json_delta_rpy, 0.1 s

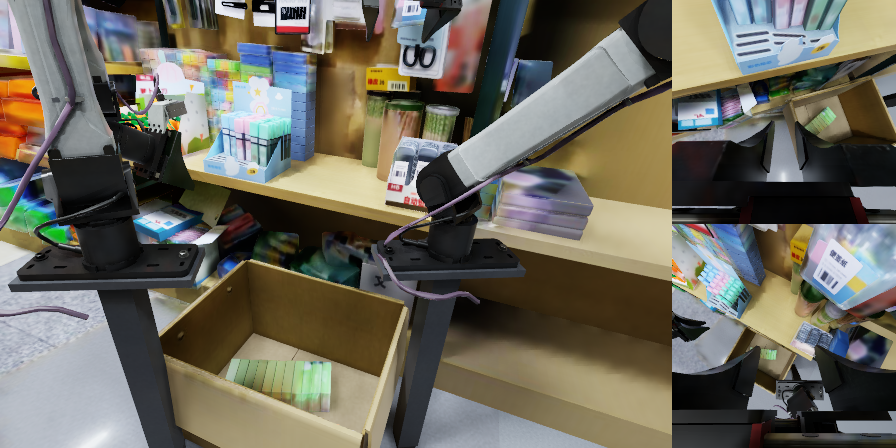R 192 -169 309, 83 2 -55, 3 -100 1, 87. L 288 216 18, 56 -66 -51, -72 -69 11, 32. Camera -416 -4 285, 88 -12 -46, -11 -99 5

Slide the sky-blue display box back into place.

{"left": {"position": {"x": 10.6, "y": 9.0, "z": 3.7}, "rotation": {"roll": -1.9, "pitch": -1.2, "yaw": 1.0}, "grip": 0.36}}
